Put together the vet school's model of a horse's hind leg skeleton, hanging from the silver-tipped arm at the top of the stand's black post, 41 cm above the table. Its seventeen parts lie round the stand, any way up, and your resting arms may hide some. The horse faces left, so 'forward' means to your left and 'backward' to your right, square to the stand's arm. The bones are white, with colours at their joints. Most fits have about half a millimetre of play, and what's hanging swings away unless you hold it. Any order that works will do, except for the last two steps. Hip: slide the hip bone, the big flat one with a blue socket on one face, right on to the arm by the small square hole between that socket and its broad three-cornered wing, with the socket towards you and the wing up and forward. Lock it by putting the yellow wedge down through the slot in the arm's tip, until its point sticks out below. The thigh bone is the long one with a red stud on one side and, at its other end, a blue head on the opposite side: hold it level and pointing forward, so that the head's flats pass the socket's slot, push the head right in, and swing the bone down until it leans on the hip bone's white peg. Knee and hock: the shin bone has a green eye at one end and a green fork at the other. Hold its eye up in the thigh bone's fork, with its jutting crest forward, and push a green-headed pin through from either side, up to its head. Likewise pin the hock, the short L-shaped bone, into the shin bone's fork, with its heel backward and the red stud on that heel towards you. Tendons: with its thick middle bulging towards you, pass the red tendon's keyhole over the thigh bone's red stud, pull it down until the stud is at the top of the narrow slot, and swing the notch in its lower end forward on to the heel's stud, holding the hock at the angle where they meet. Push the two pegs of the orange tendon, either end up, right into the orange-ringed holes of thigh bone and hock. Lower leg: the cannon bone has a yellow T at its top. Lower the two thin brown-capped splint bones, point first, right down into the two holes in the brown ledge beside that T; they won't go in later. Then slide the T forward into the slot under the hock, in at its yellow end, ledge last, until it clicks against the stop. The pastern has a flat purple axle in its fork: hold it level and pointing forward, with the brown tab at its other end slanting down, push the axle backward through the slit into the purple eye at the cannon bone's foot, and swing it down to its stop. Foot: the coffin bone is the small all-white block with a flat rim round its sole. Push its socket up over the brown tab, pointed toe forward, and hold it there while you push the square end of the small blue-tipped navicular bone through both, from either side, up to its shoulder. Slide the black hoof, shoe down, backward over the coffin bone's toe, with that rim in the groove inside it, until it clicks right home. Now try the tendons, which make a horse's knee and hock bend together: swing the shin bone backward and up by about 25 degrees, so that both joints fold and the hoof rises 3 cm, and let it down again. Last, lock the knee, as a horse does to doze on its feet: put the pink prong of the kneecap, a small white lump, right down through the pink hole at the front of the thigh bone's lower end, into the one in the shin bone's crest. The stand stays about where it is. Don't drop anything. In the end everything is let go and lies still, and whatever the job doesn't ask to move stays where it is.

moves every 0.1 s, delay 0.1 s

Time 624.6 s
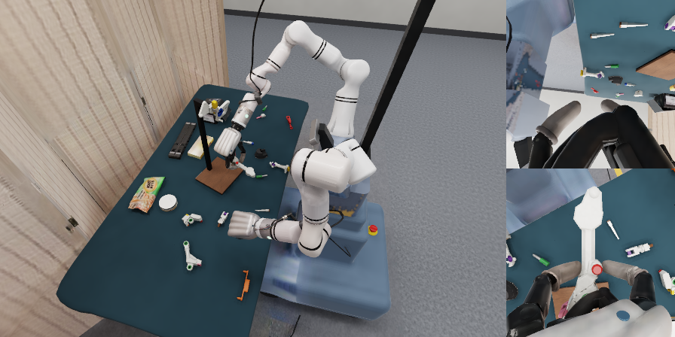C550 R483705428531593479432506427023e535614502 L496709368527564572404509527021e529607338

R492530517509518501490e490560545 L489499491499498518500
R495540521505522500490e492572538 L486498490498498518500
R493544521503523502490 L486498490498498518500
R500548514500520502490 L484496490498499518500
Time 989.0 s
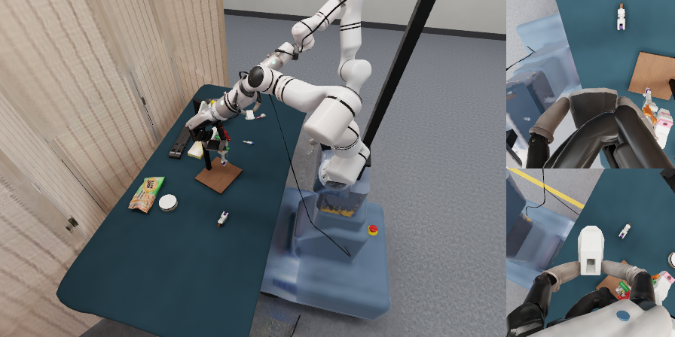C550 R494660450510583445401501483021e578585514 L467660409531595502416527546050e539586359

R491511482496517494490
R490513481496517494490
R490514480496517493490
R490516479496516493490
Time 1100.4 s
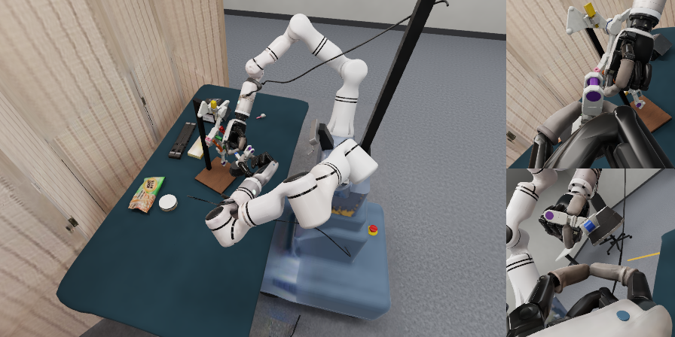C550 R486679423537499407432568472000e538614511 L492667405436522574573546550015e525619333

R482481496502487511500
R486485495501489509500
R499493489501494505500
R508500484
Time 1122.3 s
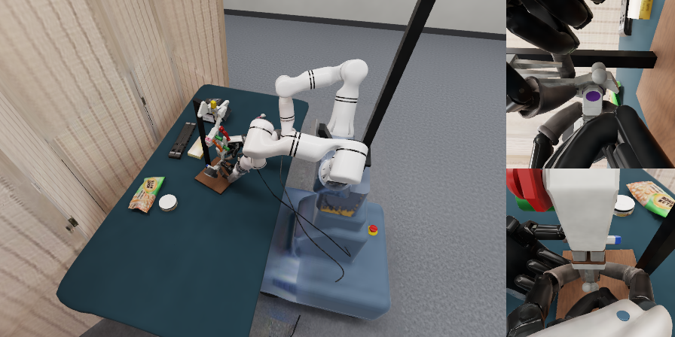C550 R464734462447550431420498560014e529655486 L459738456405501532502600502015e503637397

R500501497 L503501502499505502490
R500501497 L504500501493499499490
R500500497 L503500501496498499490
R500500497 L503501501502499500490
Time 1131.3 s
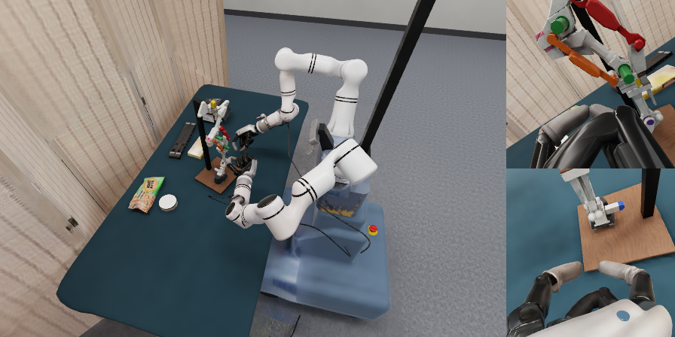C550 R482738478466562429430533563018e529634501 L474708442415506553549549572000e512655344

R509498499495498494500 L495475497504502502500
R508489497492494495500 L493473500504502502500
R511481495488490494500 L491466501505503503500
R508472503488487500500 L487474506504502502500
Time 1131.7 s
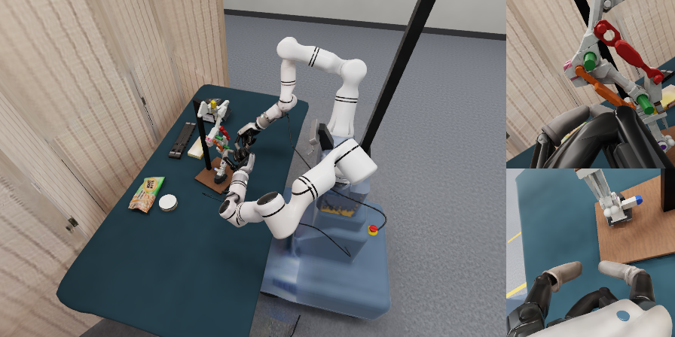C550 R486735477477557421430546554018e533627510 L471696441417500556550545574000e512651344

R507468507489486505500 L485491509
R507470519494487509500e539494550 L486499512
R508473524497487512500e542500546 L486499512
R506486517500491509500 L492499508
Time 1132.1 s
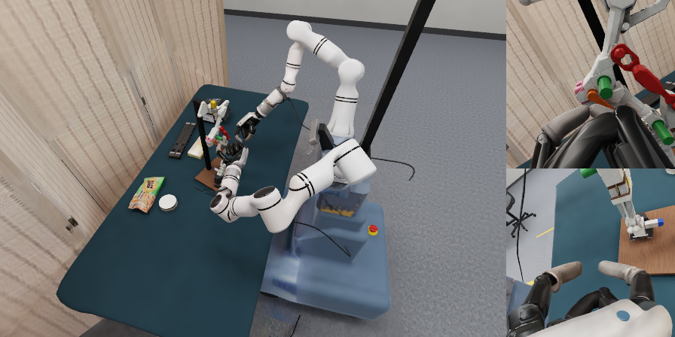C550 R489723482489545411418546534018e547622530 L465692444417499556550544575000e509651347

R508491519502493510500 L496499505
R511488523503492513500 L497500504
R508491524503495510500 L498500503
R510493523505496510500 L498500503
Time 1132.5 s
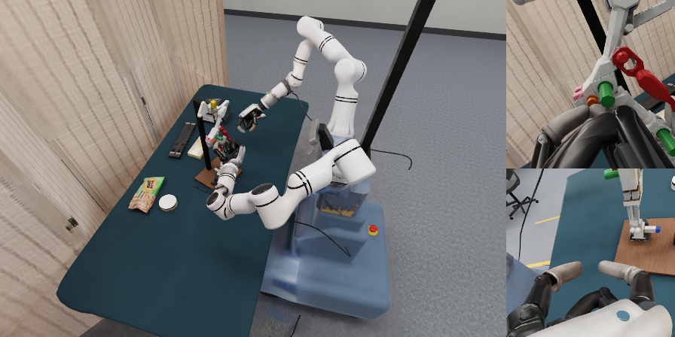C550 R492719491491545411409532525019e560625541 L463691446417498556550544575000e508652350

R513493525507495513500 L497500503
R511496522505497511500 L498500503
R512496521506497511500 L498500503
R516495525509497513500e515504506 L497500504
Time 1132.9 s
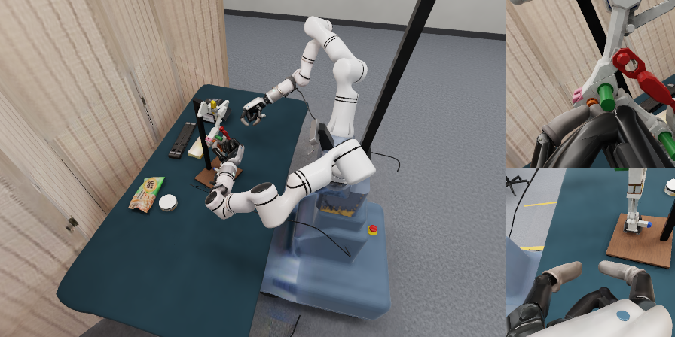C550 R496717500489551415404516522019e569627546 L462691446417498556550544575000e507652351

R513497521507499509500e509502504 L497500503
R513496520508500510500 L497500503
R517495524511499513500 L497501504
R514498520507500508500 L497501503
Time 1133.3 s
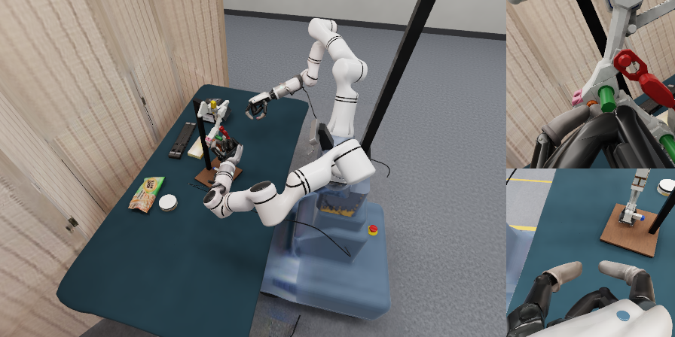C550 R502715509482559421402498521019e575629549 L461691447418498557550544574000e507653353

R515497518508501508500 L501500500
R518494522512501511500 L505500497
R514497517507502507500 L504500497
R513495515508502507500 L504501496
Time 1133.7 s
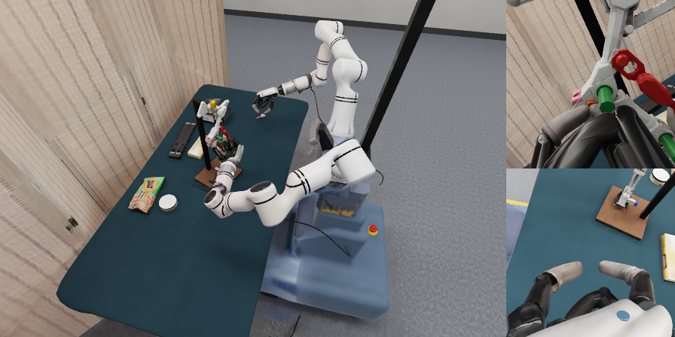C550 R509714519473567431404483521019e582631551 L461691447418498557550544574000e507652352

R518493520513502510500 L507501495
R523492525515504510500 L512501491
R523492525515504509500e516506501 L516501488
R523490523515505509500e515504501 L517501487
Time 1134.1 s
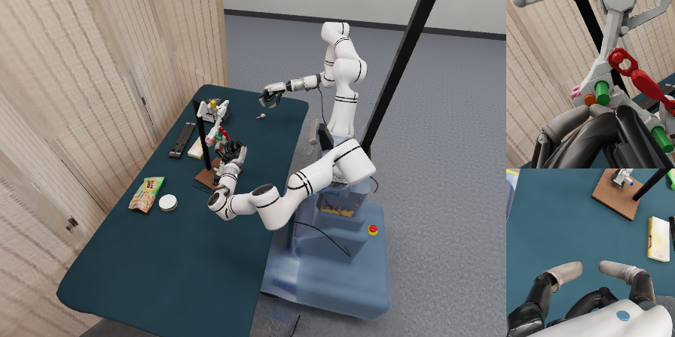C550 R516711528462575446408467519019e589633551 L465691445418498557550544574000e509651348

R522490521515505508500 L516501488
R514494511509503505500 L510501492
R511494508507502503500 L503501496
R511494509509502503500
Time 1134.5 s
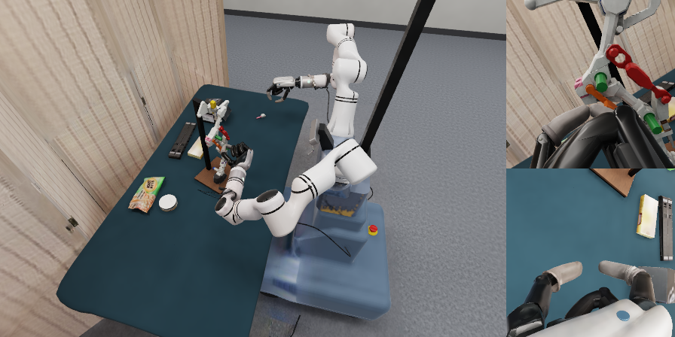C550 R524708535453580462412456517019e595634551 L470692441418498557550544575000e511649343

R512493510509503503500
R510494508507502503500
R505497504503501502500
R504498503503501501500
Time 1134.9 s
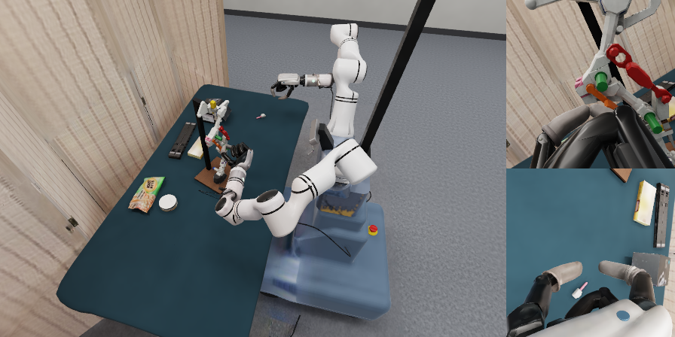C550 R528706539449581473414451514019e599634551 L470692441418498557550544574000e511649343

R504497503504501501500
R505496503504501501500
R505497504503501501500
R505497503503501501500
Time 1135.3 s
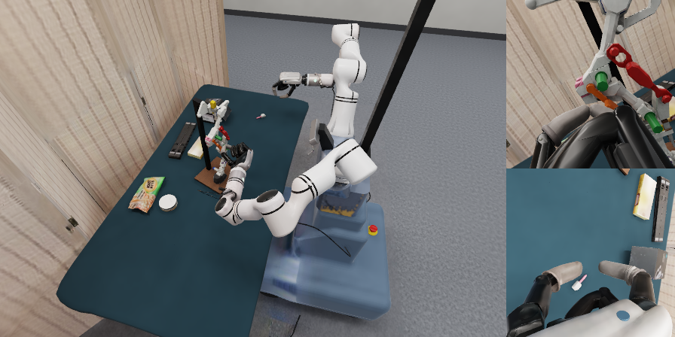C550 R530705540448582478415449513019e600634551 L470692441418498557550544574000e511649343

R505497504504501501500
R503497502503501501500
R501498501
hold
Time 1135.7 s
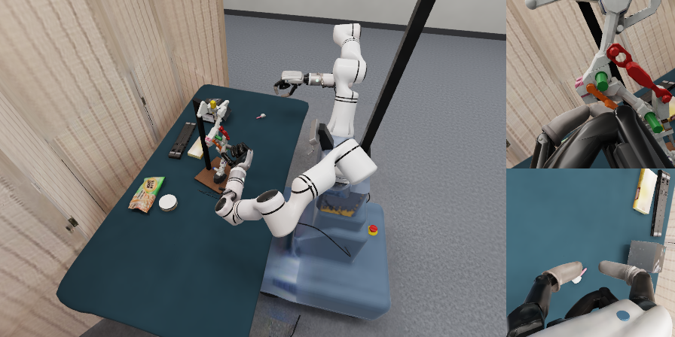C550 R531705541447583482415448511019e601634551 L470692441418498557550544574000e511649343

hold
hold
L509499500496500503500
L518497500492500506500
L517496501491500508500
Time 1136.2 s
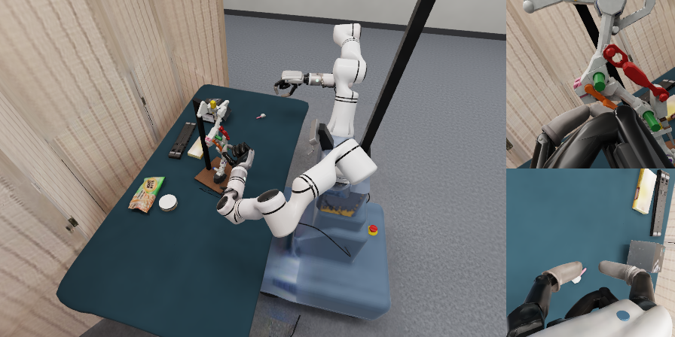C550 R531705541446583482416448512019e601634551 L473691441418498557549548573000e512647342

L511496504491499508500
L499497508494499504500
L490497510
L484498511
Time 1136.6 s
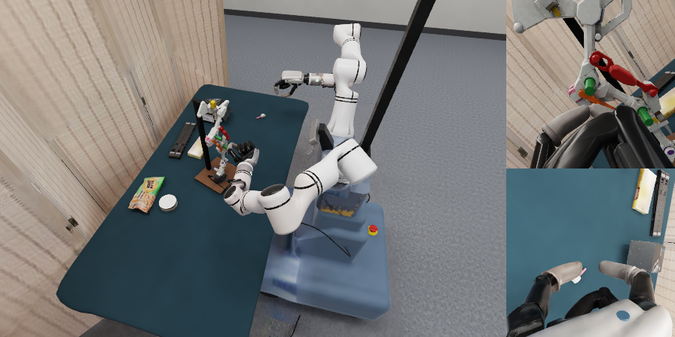C550 R531704541446583482416448512019e601634551 L475690443418498557545559568000e513639341

L485499512
L490499509
L495499506
L497499504
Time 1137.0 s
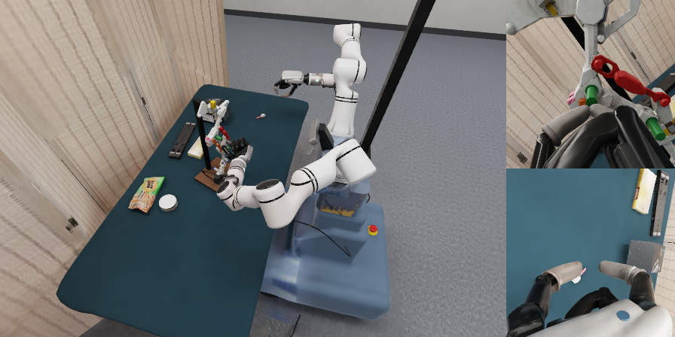C550 R531704541446582482416448512019e601634551 L470690446417497556544559568000e510640345

L496499504
L496500504
L496500504
L496499504
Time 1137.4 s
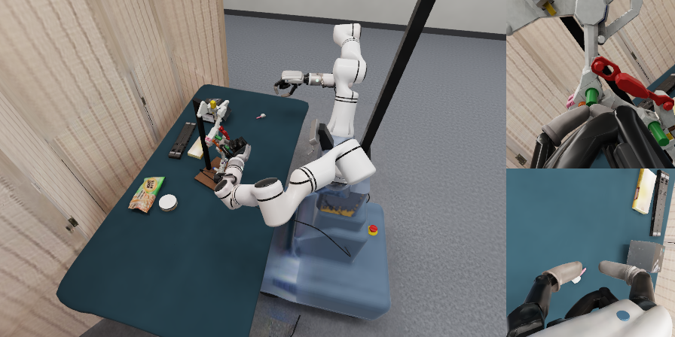C550 R531704541446582482416448512019e601634551 L468690447418497556544559567000e509640346

L496499504
L500499501
L504499498
L507499495
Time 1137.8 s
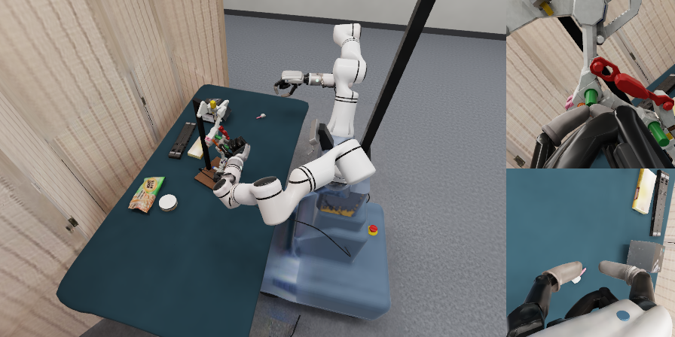C550 R531704541446582482416448512019e601634551 L468690448418497557545559567000e509640347

L508500494
L510500493
L511500492
L510499492
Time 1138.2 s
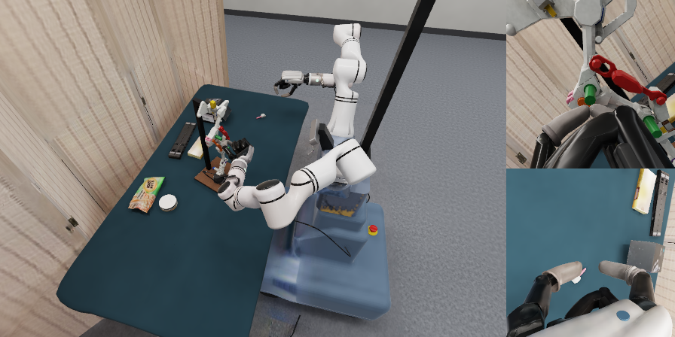C550 R531704541446582482416448512019e601634551 L472690446418497557545559567000e511640344

L505499495
L505499497
L505500497
L506500496
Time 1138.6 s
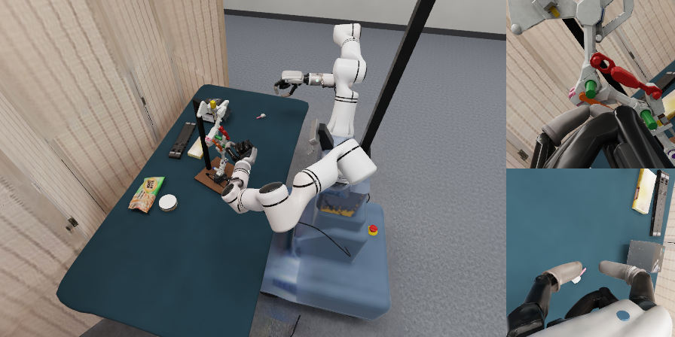C550 R531704541446582482416448512019e601634551 L475690443418497557545559567000e512639341

L505500496
L505499496
L505499496
L504499498
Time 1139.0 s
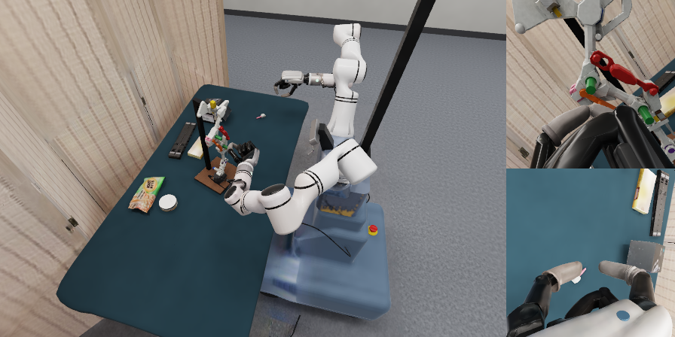C550 R531704541446582482416448512019e601634551 L477690442418498557545559567000e514638340

hold
hold
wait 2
L511500490503498496500
L522499481506496492500
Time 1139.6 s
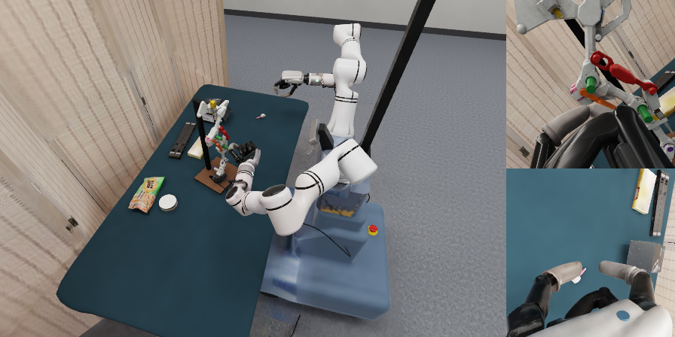C550 R531704541446582482416448511019e601634551 L478690441417498556545558568000e515639338

L531500472509494487500
L534499469510493485500
L535500467510493484500
L534500467510493484500
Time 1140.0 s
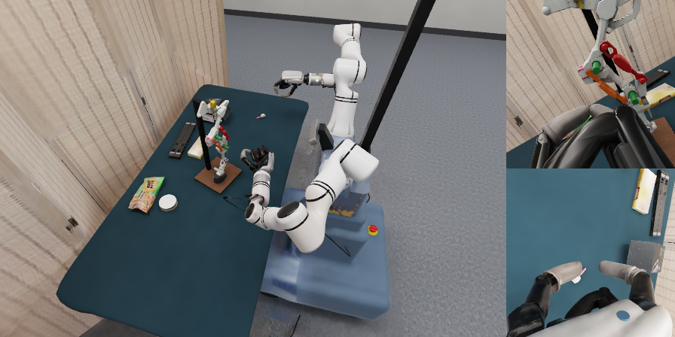C550 R531704541446582482416448511019e601634551 L491690431414505550548541578000e525641328

L532500469510492484500
L531500470510492484500
L529500471510493484500
L527500472510493484500
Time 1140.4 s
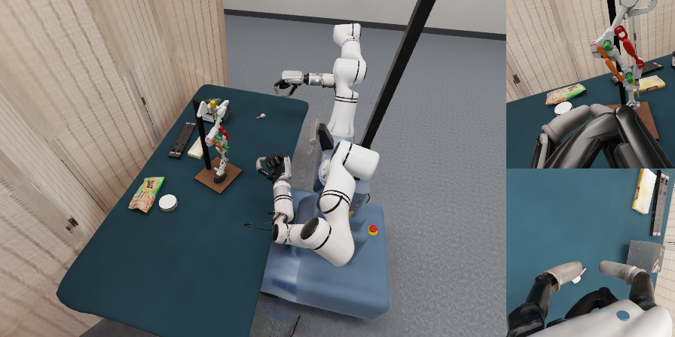C550 R531704541446582482416448511019e601634551 L504689418412518543546520587000e538643320

L525500473511493484500
L524500474511493484500
L521501474510492484500
L519501475510492484500
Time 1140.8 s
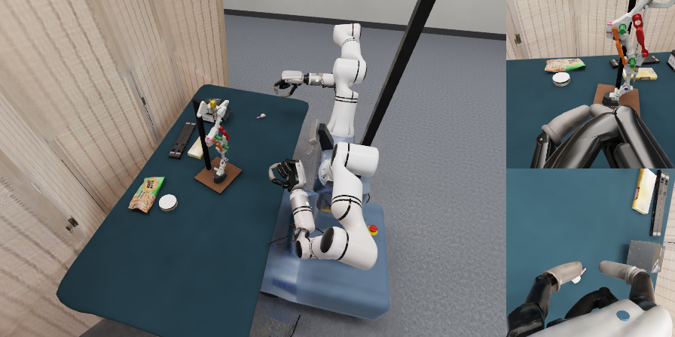C550 R531704541446582482416448511019e601634551 L514689407413532538539497592000e549645316

L517502476510493485500
L515502477510493485500
L512502478511493485500
L509502478511493485500
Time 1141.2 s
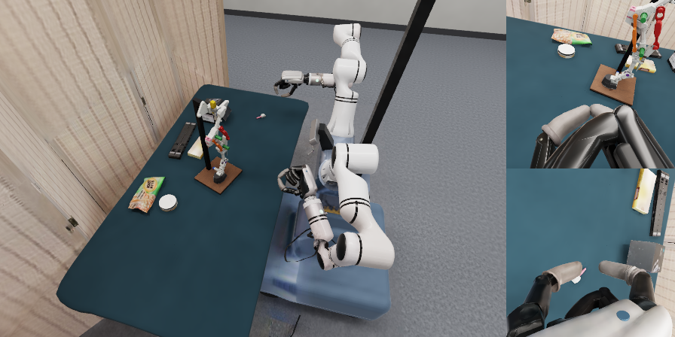C550 R531704541446582482416448511019e601634551 L520690398418545535527476593000e557646315

L506503479510492485500
L504503480510492485500
L501504481510493485500
L499504482510493485500
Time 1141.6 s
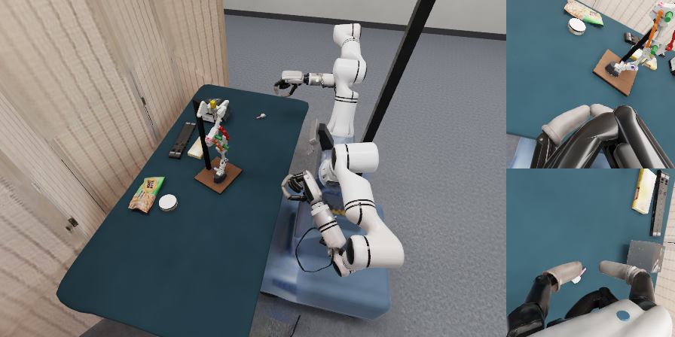C550 R531704541446582482416448511019e601634551 L523691391425556535513460591000e562647315

L497504482510492485500
L495504482510492485500
L492505483510493485500
L490506484510493485500
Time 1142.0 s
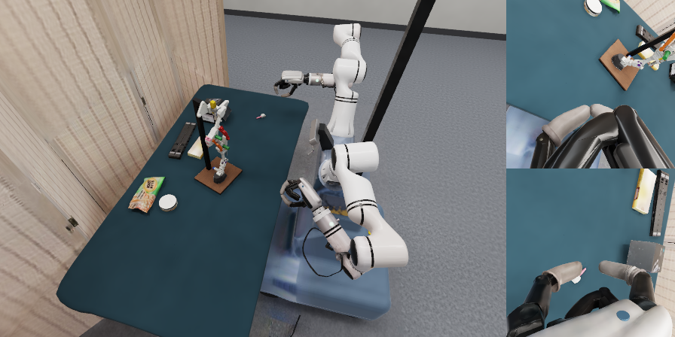C550 R531704541446582482416448511019e601634551 L521693383436567537491445583000e564648315

L488506484509493486500
L486506485509493486500
L483506486510493485500
L482506486510493485500
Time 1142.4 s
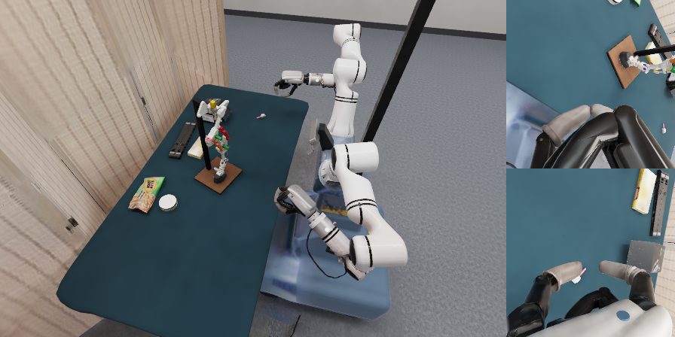C550 R531704541446582482416448511019e601634551 L516695377448574542470438573000e563647315

L480506487509493486500
L479507487509493486500
L477508488509493485500
L476508488509493485500
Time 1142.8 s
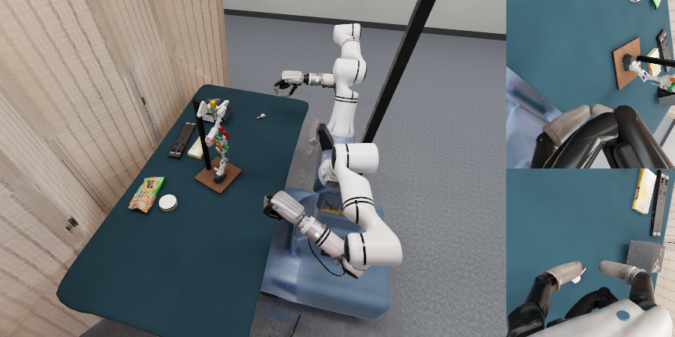C550 R531704541446582482416448511019e601634551 L508698372460578548450437560000e559644315

L476508488509493486500
L475509487509493486500
L474509488509493486500
L472508488509493486500
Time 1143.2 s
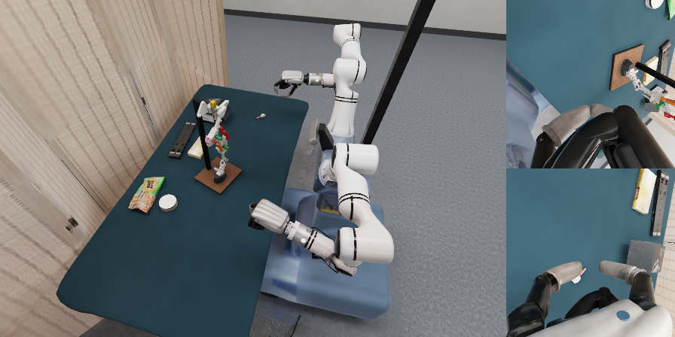C550 R531704541446582482416448511019e601634551 L500701367470578555434441547000e554640315

L472508488509494485500
L472509488508494485500
L477507490506495489500
L483505493505496492500
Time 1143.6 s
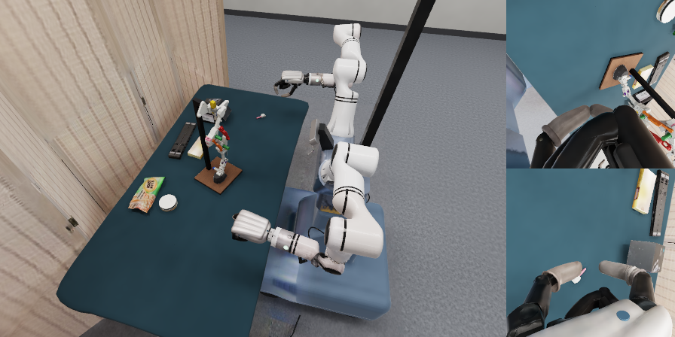C550 R531704541446582482416448511019e601634551 L488705362482574565417453530000e547633317

L489503495503497495500
L492502496501498497500
L496501499
hold
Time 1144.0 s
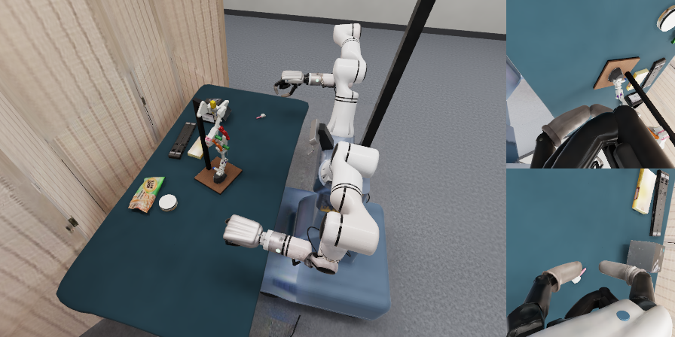C550 R531704541446582482416448511019e601634551 L484707360485573567413458525000e544631319

hold
hold
R493501513498502500500
R485501526497505500500
R486500524499504500500
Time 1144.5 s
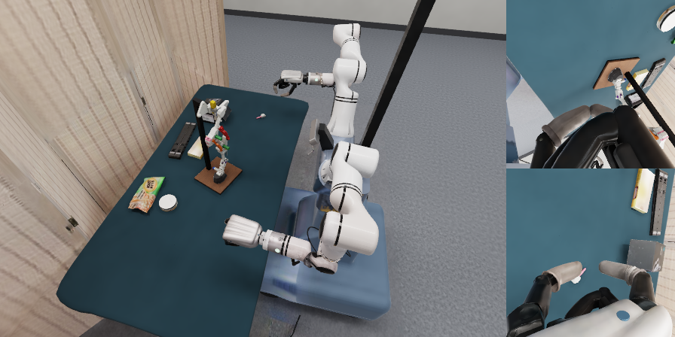C550 R530705544446582481416448515019e601634551 L484707360485573567413458525000e544631319

R486499523497504500500
R483499528496505500500
R480499533496506500500
R486499522497504500500
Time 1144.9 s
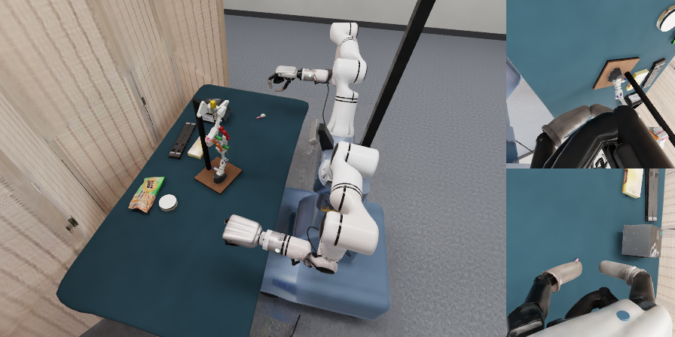C550 R524704555445581480417449523019e597633551 L484707360485573567413458525000e544631319

R486498522497505500500
R482497526495506500500
R478496532495507500500
R485498522497504500500
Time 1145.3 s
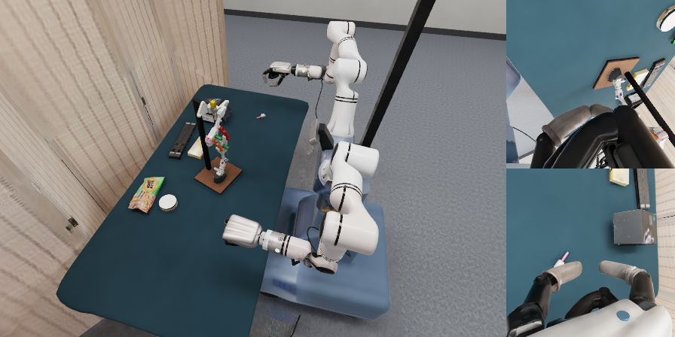C550 R517704565443580479419451533019e594632551 L484707360485573567413458525000e544631319

R485497520496505500500
R480496524493507501500e484498500
R476493529493508502500e481498499
R484497520495505501500
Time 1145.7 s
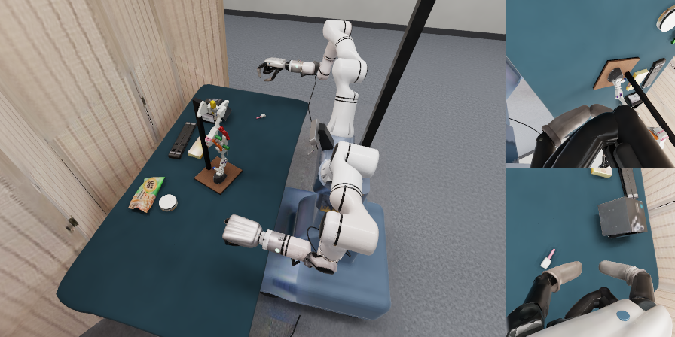C550 R510702575440577478423453543019e590631551 L484707360485573567413458525000e544631319

R483497518493505500500
R478496522490508501500
R476492523491508502500
R475492520489509503500
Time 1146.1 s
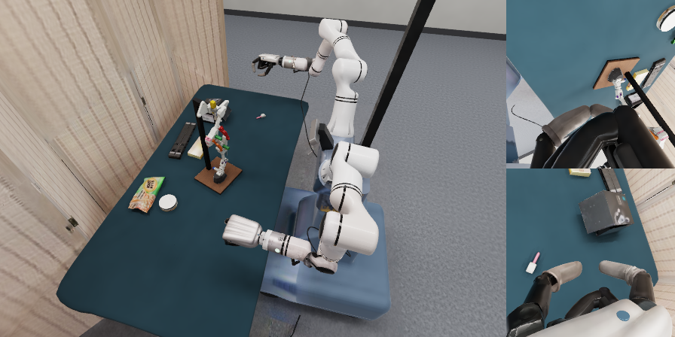C550 R502700584437574475429457556020e585630551 L484707360485573567413458525000e544631319

R472490519487511503500
R480493511491507502500
R482493507490507502500
R478493507486509503500
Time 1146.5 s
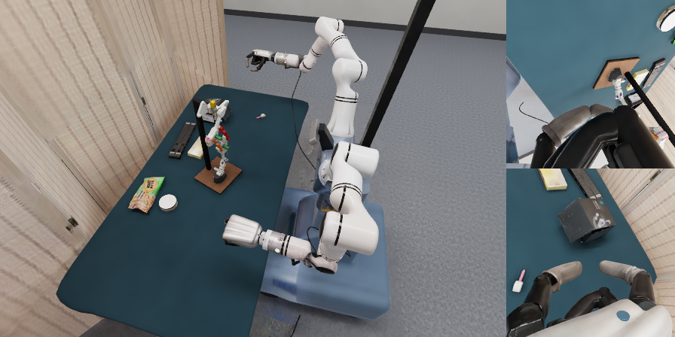C550 R494697590431567473438465570020e580628550 L484707360485573567413458525000e544631319

R473489502484510505500
R475490498484511504500e480488492
R478492491483511504500e480485491
R479492487483510504500
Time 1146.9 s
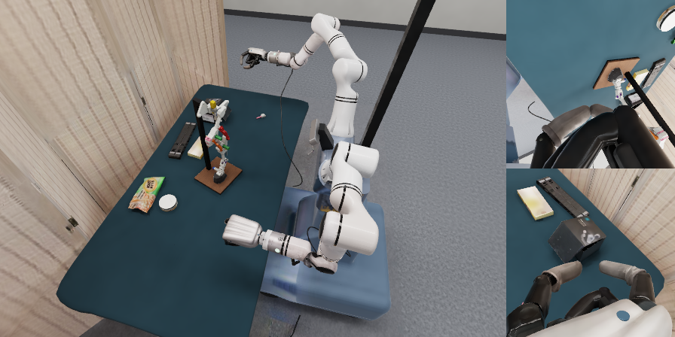C550 R484694590424557470451478584020e575624547 L484707360485573567413458525000e544631319

R482495481483510504500
R482495477483510504500
R484496471483510504500
R485496468483510505500
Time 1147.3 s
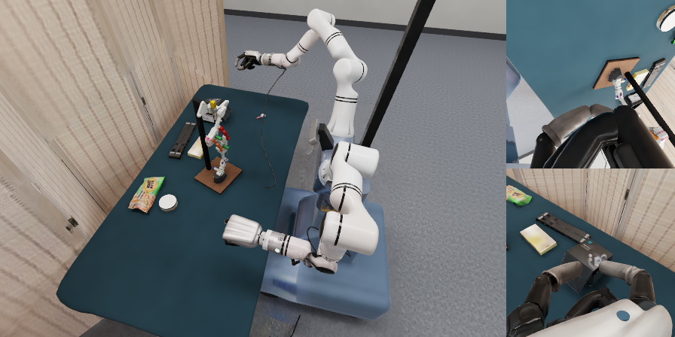C550 R477692582417546469464497593020e569619544 L484707360485573567413458525000e544631319

R488498465483510504500
R490499464485509503500e481487484
R493498474489506503500e484490486
R495500474491505502500
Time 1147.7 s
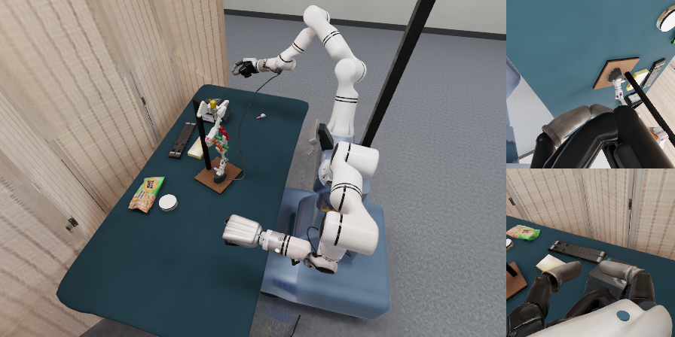C550 R473691569411535471476517595020e562615539 L484707360485573567413458525000e544631319

R496502470489507502500
R494502466489506502500
R496503466489506502500
R498504465489507502500
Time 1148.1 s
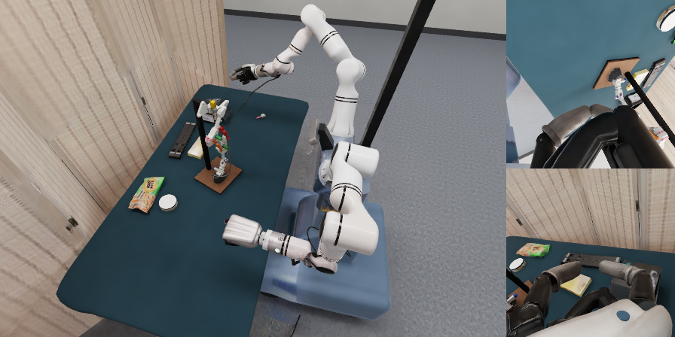C550 R471692557407528475483530594020e558613534 L484707360485573567413458525000e544631319

R498505461488506501500
R498503476493503501500e488495487
R499503476494503501500e487495485
R501505469492505500500
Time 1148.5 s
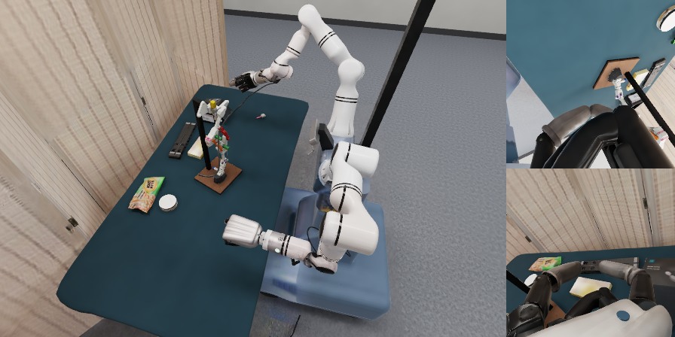C550 R471693546405523479490542590020e553612530 L484707360485573567413458525000e544631319

R500507459489505501500
R500504473493504501500
R501505473494503500500
R502505469492505500500
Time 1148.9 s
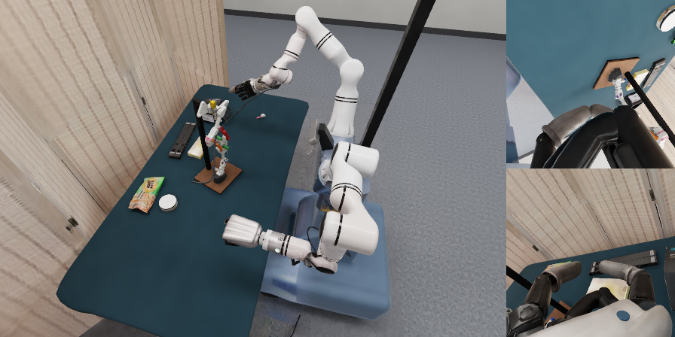C550 R471694534403519483495552586020e548612524 L484707360485573567413458525000e544631319

R502507460490505500500e484499478
R501505473494503500500e489498482
R502505473494503500500
R504506469492505500500
